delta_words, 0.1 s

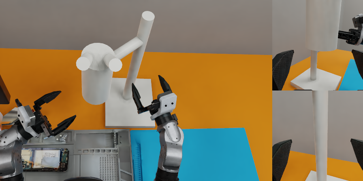R 141 703 425, -41 -15 90, 91 3 41, 82. L -85 717 341, 79 -27 55, 56 -4 -83, 82. Camera 964, 13 86 49, 99 -15 0

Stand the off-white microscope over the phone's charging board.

R left 9 up 7 away 8 tipaway 1 tipright 1 L right 13 up 6 away 4 tipaway 2 cw 1
